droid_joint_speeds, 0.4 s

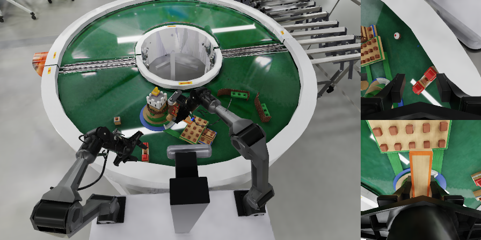R joints 30 117 -100 12 58 -27, 395 -15 124, 23 30 -93, -81 58 -1, 31. L joints -8 67 -44 -31 65 -37, 189 173 145, 10 -50 -86, -62 65 -44, 50. Camera -181 28 920, 57 -4 -82, -5 -100 1

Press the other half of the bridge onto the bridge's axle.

[-0.06, 0.14, 0.13, -0.01, -0.16, -0.19, 1.00, -0.33, 0.03, -0.01, 0.44, -0.07, -0.20, 0.41]
